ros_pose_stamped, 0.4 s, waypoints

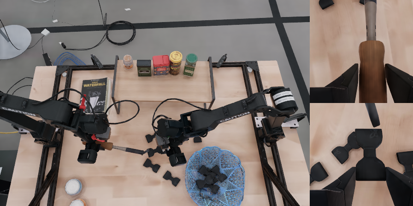R -65 -8 87, -14 49 -86, 97 26 -1, 33. L -64 213 156, -15 -34 -93, -98 14 11, 30. Camera -306 22 1033, 42 0 -91, -2 -100 0
right_pose: {position: {x: -0.0646, y: -0.0080, z: 0.0867}, orientation: {x: -0.588, y: -0.765, z: -0.155, w: 0.213}}
right_gripper: {position: 0.0331}
left_pose: {position: {x: -0.0643, y: 0.2130, z: 0.1563}, orientation: {x: 0.649, y: -0.737, z: 0.077, w: 0.171}}
left_gripper: {position: 0.0299}

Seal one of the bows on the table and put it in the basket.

right_pose: {position: {x: -0.0761, y: 0.0063, z: 0.1089}, orientation: {x: -0.753, y: -0.602, z: -0.202, w: 0.170}}
right_gripper: {position: 0.0210}
left_pose: {position: {x: -0.0644, y: 0.2131, z: 0.1560}, orientation: {x: 0.650, y: -0.737, z: 0.077, w: 0.171}}
left_gripper: {position: 0.0000}
